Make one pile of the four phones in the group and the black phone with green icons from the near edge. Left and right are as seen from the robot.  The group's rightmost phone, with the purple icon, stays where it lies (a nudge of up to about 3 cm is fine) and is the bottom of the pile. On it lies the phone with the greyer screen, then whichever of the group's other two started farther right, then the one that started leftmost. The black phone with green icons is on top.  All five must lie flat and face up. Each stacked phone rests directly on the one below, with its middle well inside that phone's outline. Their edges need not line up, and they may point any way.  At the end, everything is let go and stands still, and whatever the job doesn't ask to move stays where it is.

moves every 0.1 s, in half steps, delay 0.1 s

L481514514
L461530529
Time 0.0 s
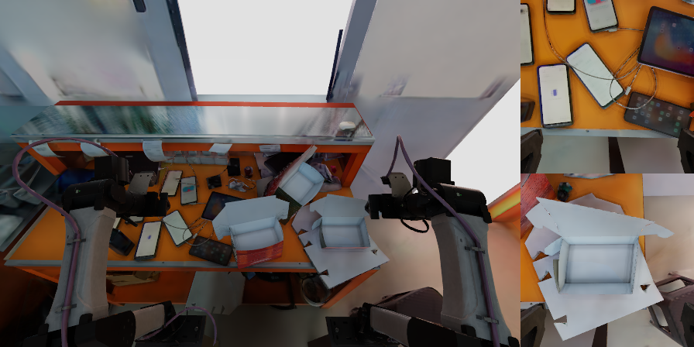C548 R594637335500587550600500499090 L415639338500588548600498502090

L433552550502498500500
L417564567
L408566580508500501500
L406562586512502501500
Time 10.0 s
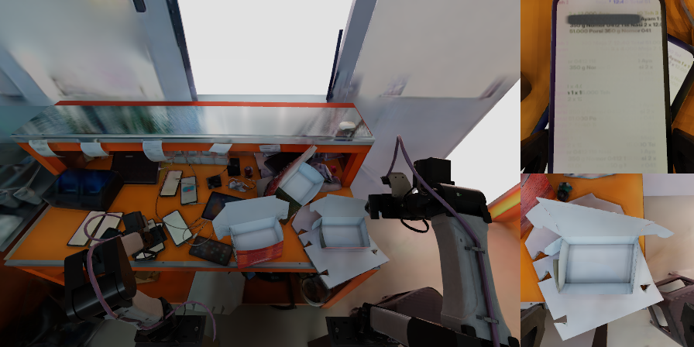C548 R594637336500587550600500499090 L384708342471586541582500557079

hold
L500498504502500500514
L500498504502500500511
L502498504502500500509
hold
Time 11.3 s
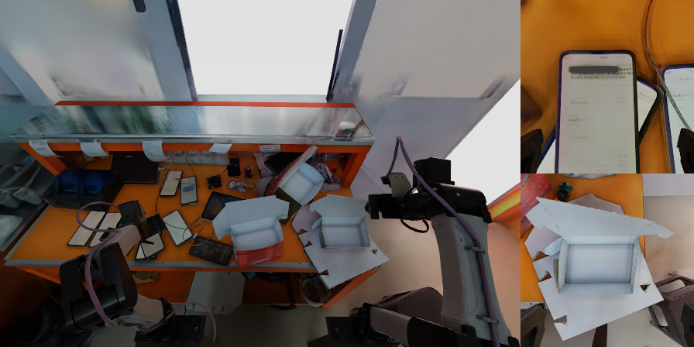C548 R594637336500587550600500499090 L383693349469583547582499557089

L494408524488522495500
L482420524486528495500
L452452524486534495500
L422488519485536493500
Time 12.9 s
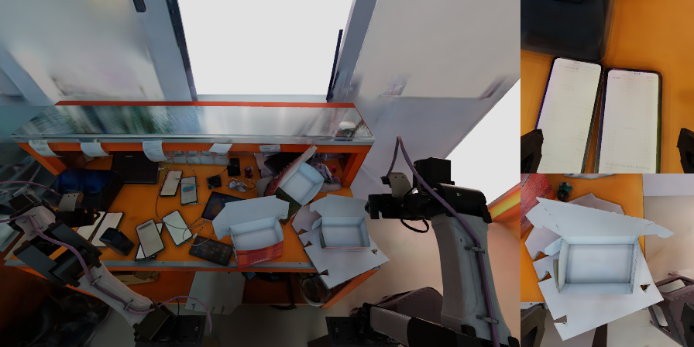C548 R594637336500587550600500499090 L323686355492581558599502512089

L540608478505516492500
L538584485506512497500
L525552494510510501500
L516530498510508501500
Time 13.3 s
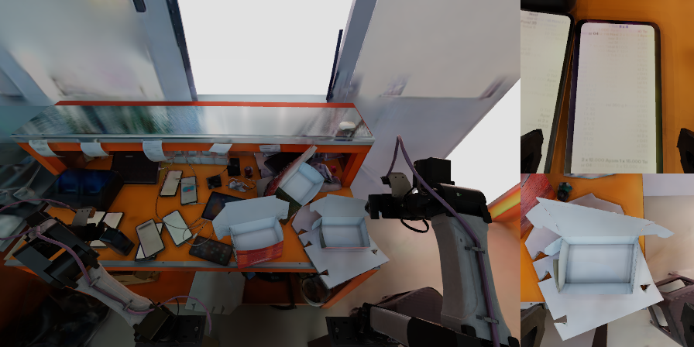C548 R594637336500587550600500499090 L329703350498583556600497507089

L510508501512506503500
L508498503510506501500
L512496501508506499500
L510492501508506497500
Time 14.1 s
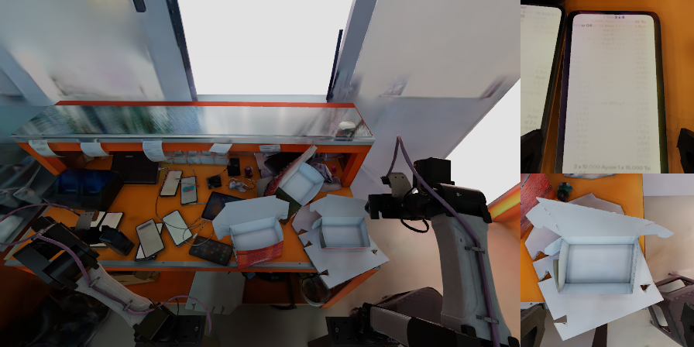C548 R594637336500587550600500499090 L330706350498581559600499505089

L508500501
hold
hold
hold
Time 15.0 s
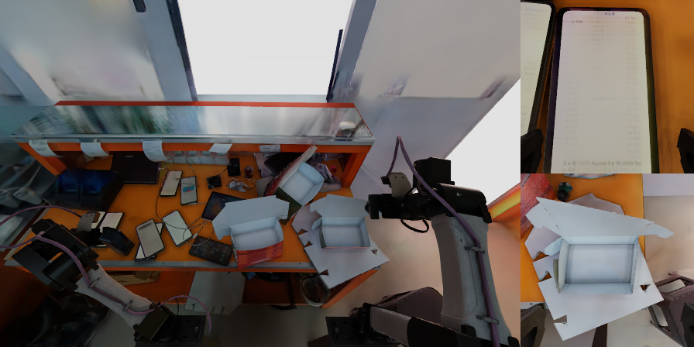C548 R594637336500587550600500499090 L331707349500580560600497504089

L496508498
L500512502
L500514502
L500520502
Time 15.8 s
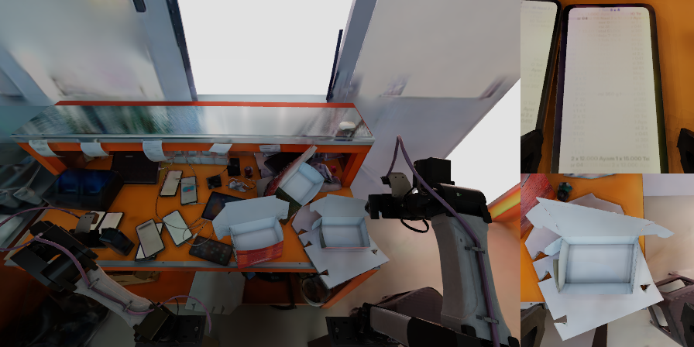C548 R594637336500587550600500499090 L330706348498579561600500503089

L506534501497500494500
L508534501497500494500
L508534501497500494500
L508534499497500494500
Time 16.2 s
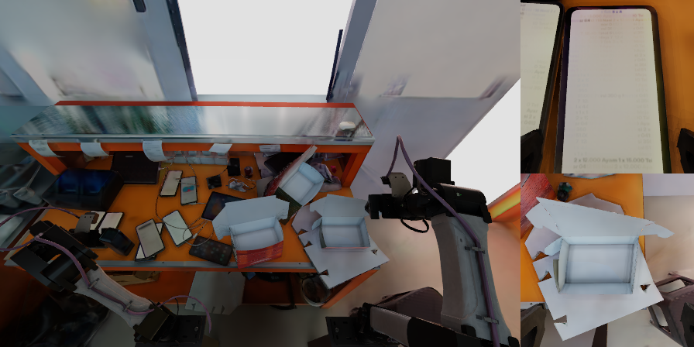C548 R594637336500587550600500499090 L329706349497579561600501503089

L508534499497500494500
L508532499497500494500
L508528499497500494500
L506516501
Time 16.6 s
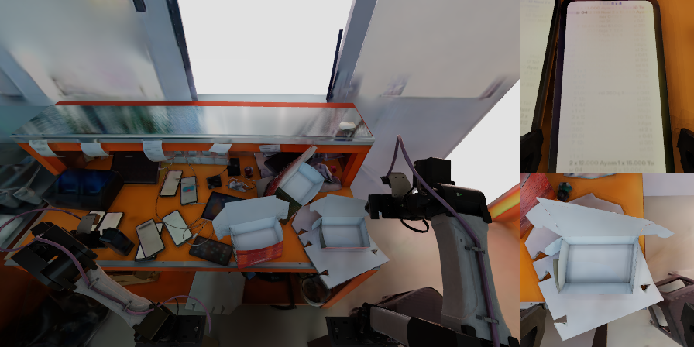C548 R594637336500587550600500499090 L330709348499580561600499503089

L502504502
hold
hold
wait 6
L500498500500500500482
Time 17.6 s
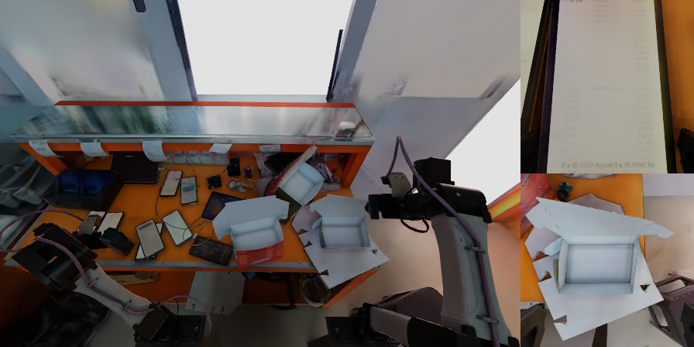C548 R594637336500587550600500499090 L330711348500580560600498503089

L500498500500500500482
L500498500500500500487
L500498500500500500487
L500498500500500500487
L496478502
L492458501
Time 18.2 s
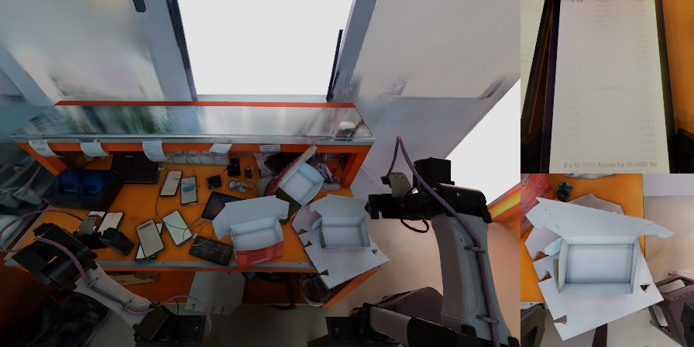C548 R594637336500587550600500499090 L330711348500580560600498503085

L486420499
L478384498
L478350498503498506490
L483328492503494506490
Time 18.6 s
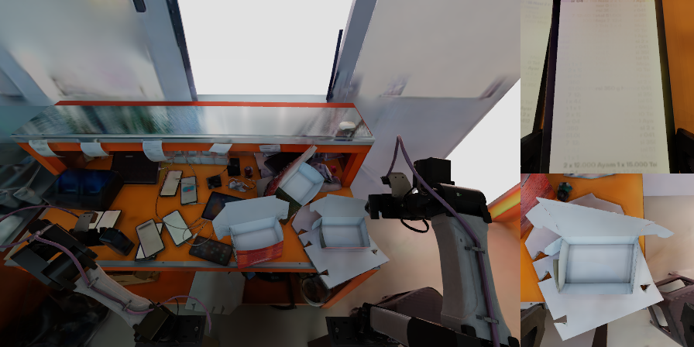C548 R594637336500587550600500499090 L330704349503581558600495503085

L505316486503488506490
L524310484503484508490
L560334485503478506490
L587358492503476506490
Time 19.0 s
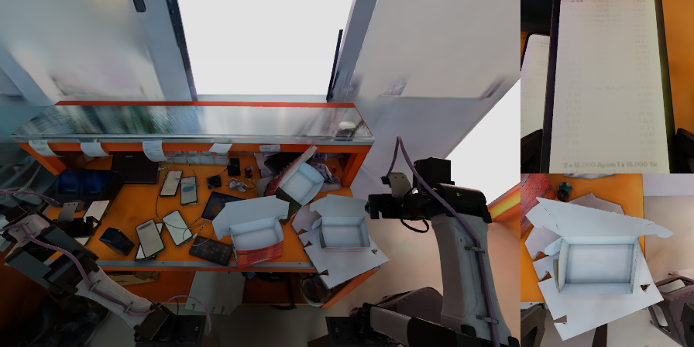C548 R594637336500587550600500499090 L330683348499581559600495508085

L615398497503474506490
L632430502502474504490
L628454502503470506490
L612460500507464513490
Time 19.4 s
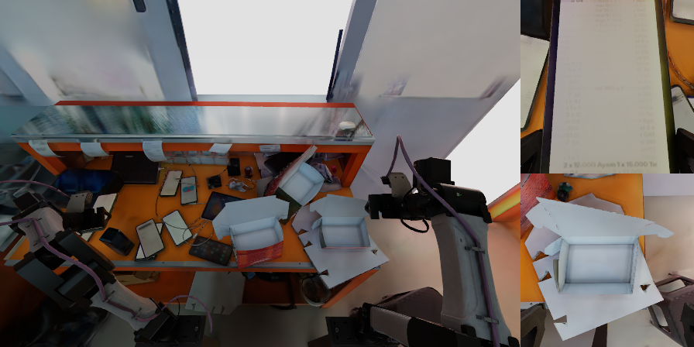C548 R594637336500587550600500499090 L351671346496583556598493518085

L602466500508462517490
L597468499512460519490
L591480498514458519490
L587494496514458517490
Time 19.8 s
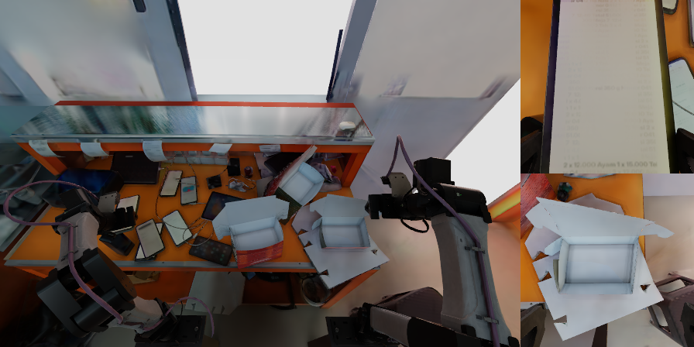C548 R594637336500587550600500499090 L375672344489585552596495529085

L565522494514456517490
L545546494514456517490
L507570493516456518490
L480582496518458518490
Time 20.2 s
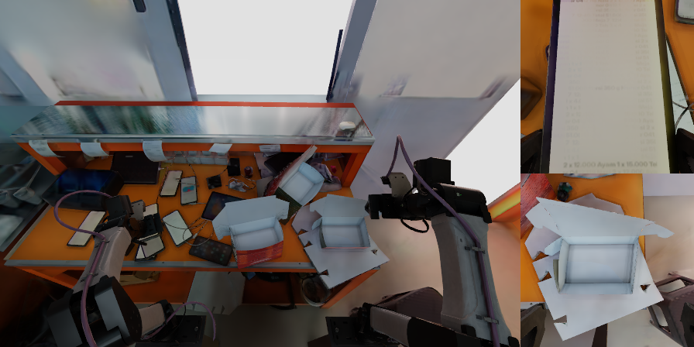C548 R594637336500587550600500499090 L394683340482587546591497540085

L455570508524464518490
L442556519526472521490
L439536530528480521490
L439522532528486521490
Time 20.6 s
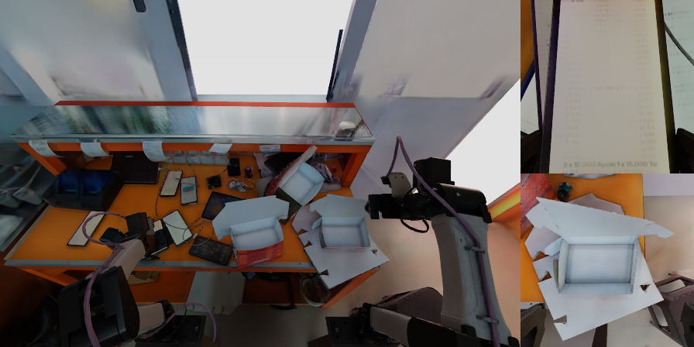C548 R594637336500587550600500499090 L394701336476588542586499552085

L446512523522488518490
L459510512515492515490
L469502507511494513490
L478498502507496511490
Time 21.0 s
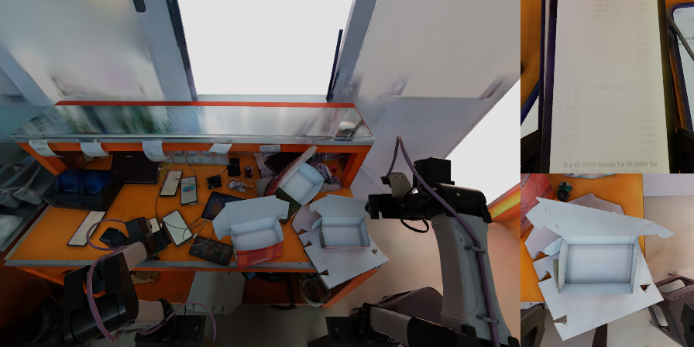C548 R594637336500587550600500499090 L389705339471583548584498555085

L480498500505496511490
L482498498503496508490
L482498498503496508490
L482498496503496508490
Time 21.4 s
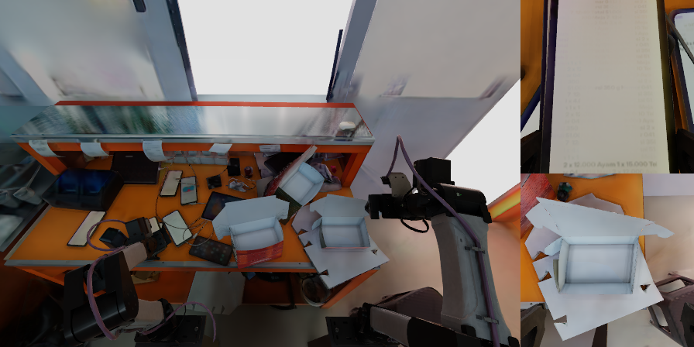C548 R594637336500587550600500499090 L389705339470582549584498555085

L484498497503496508490
L488498497501496506490
L492498497
L492498497
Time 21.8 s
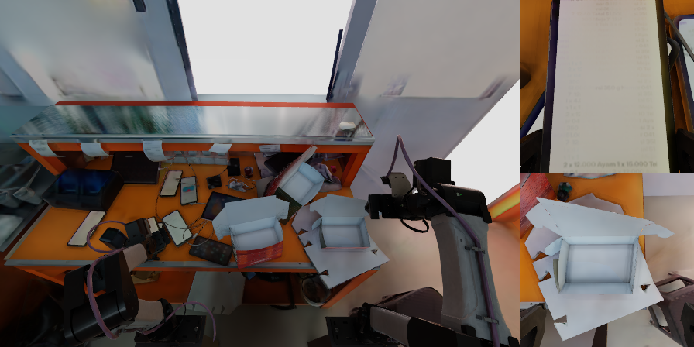C548 R594637336500587550600500499090 L388705339468580550583498555085

L492498497
L494498497500498504514
L496498498500498502506
L498498498500500502505
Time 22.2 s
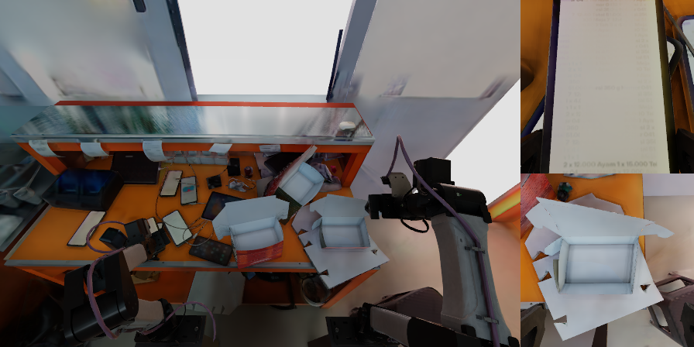C548 R594637336500587550600500499090 L387705339467580550583499556087

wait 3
L505478511
L508460521
L510420539500502500500
L513388557502506500500
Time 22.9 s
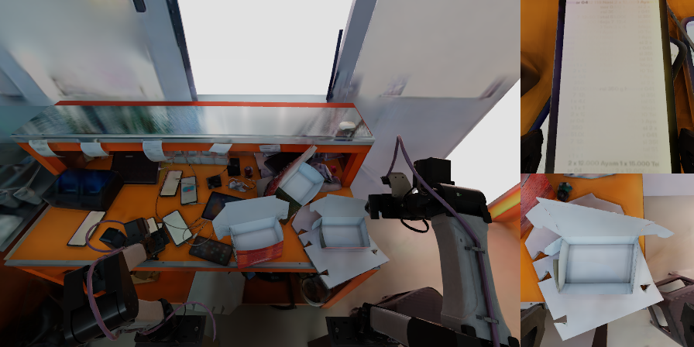C548 R594637336500587550600500499090 L386703339466580549582501557089

L507370573504512498500
L501376570500516496500
L480400568497520494500
L465424571493528491500
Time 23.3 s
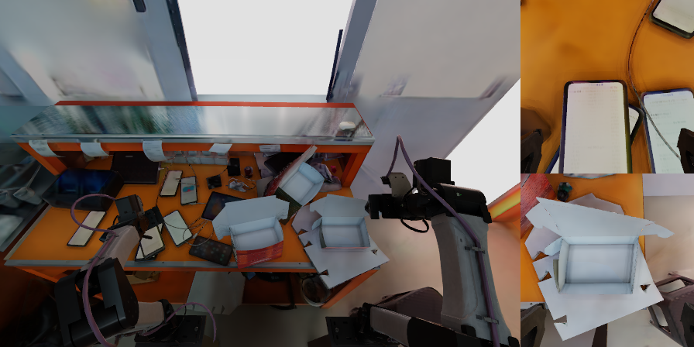C548 R594637336500587550600500499090 L383681353464575556584501553089

L438456566491532491500
L420472563493536493500
L407490550497540494500
L400502541501544494500
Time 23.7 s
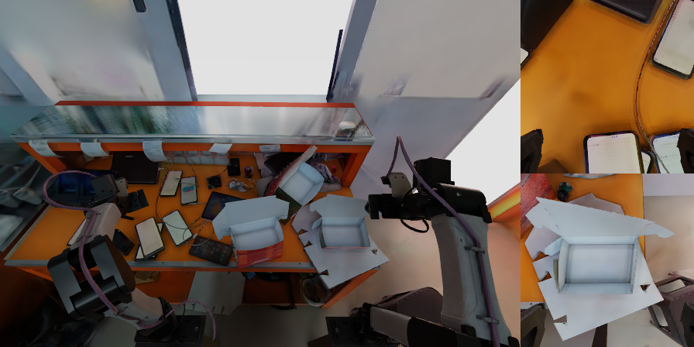C548 R594637336500587550600500499090 L368671364469576558589502546089

L398520521503548494500
L399530511505550494500
L404538499507550495500
L408542495509550495500
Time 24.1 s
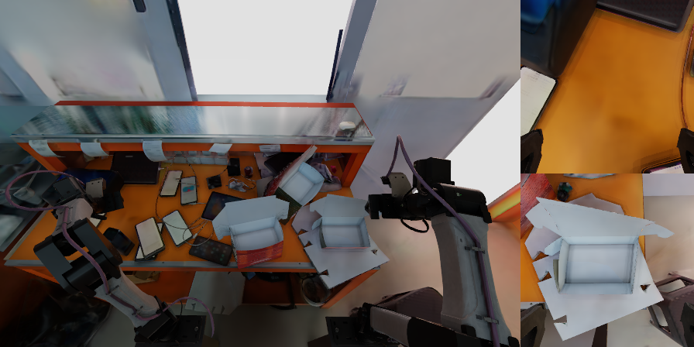C548 R594637336500587550600500499090 L344675365478576561594501533089

L410546492511550495500
L411548488511550495500
L417556484511548493500
L424564479511544493500
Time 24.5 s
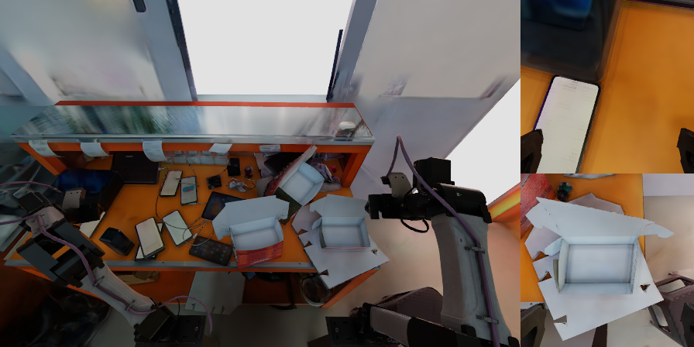C548 R594637336500587550600500499090 L322684361487574565599502517089

L446572477509540491500
L464578477509536489500
L492574481507530487500
L509566487507524485500
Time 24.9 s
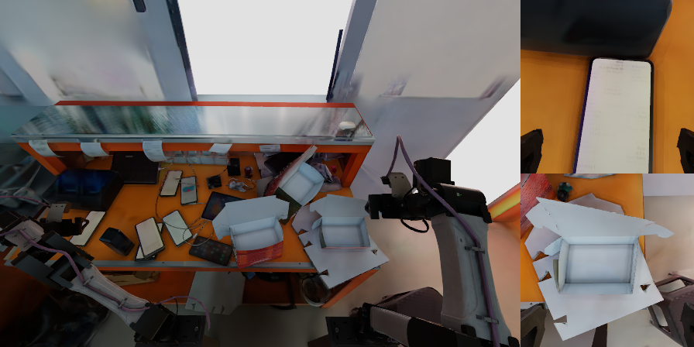C548 R594637336500587550600500499090 L305696355494573568600504504089

L525548494507518485500
L526530502509514487500
L525512508511510489500
L525508512509508489500
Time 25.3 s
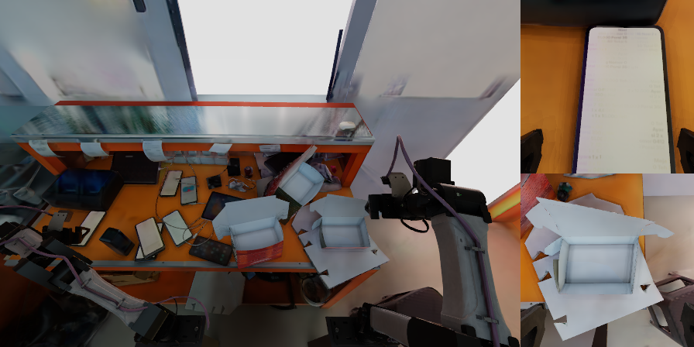C548 R594637336500587550600500499090 L304704352499574568600503498089

L525508510509506489500
L523504512509506489500
L523502512509506489500
L521496512509506489500
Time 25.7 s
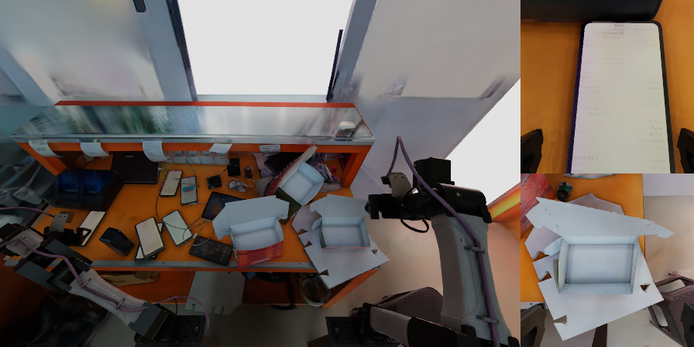C548 R594637336500587550600500499090 L305706352500573568600502497089

L519496512507506491500
L515500507505504492500
L510502505503502494500
L506504505
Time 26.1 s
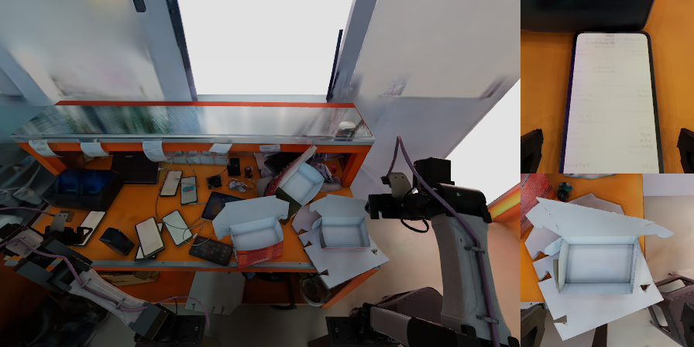C548 R594637336500587550600500499090 L307704353504571570600499496089

L504506502
L502506502
L500502502
hold
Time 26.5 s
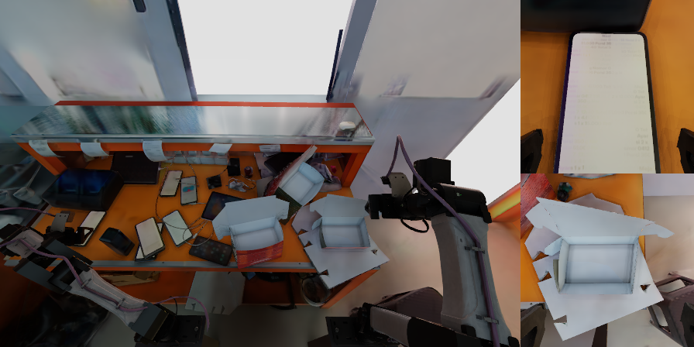C548 R594637336500587550600500499090 L307705353505571571600498495089

hold
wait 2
L502510498
L504518498500502500500
L506522499
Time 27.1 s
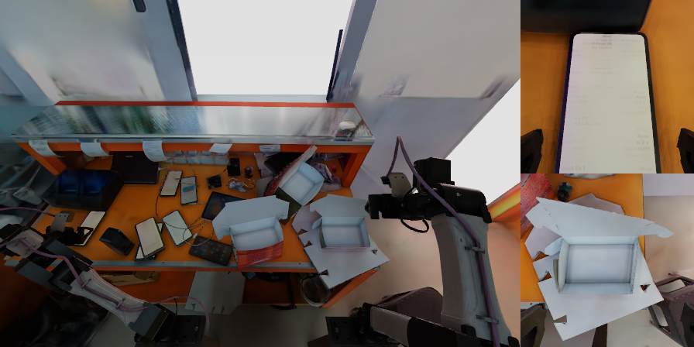C548 R594637336500587550600500499090 L307705353505571571600498495089

L504524498
L504526498
L502526500
L500526502
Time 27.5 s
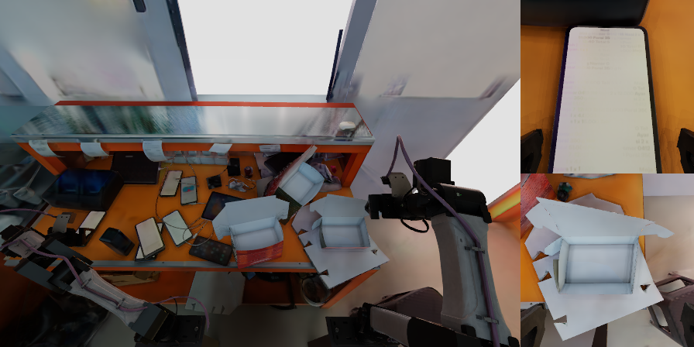C548 R594637336500587550600500499090 L307707353505571571600497495089

L498526502
L498526502
L498516502
L496506504
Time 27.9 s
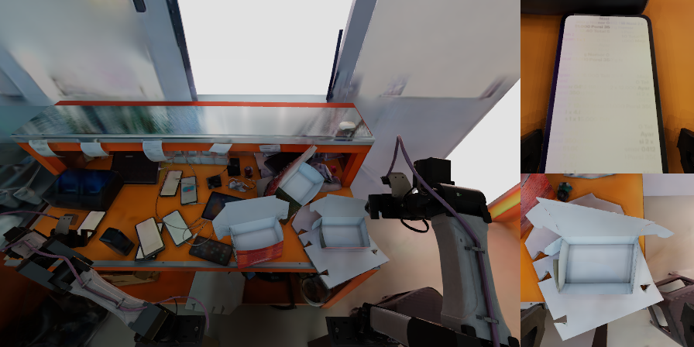C548 R594637336500587550600500499090 L308711353506571570600496495089

L496500504
L496500504
L496500504
L494500501
L496500502
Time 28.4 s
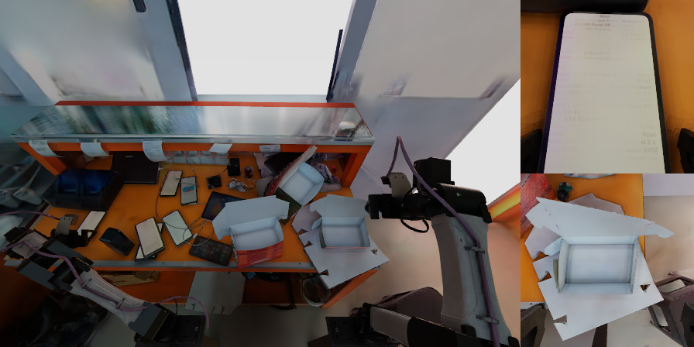C548 R594637336500587550600500499090 L307711353506571570600496495089

hold
hold
hold
hold
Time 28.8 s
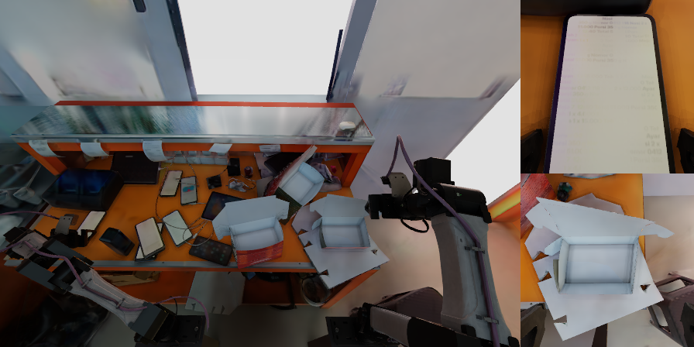C548 R594637336500587550600500499090 L307711353505571571600498495089

hold
L502502498500500500477
L502502498500500500477
L502502498498500500487
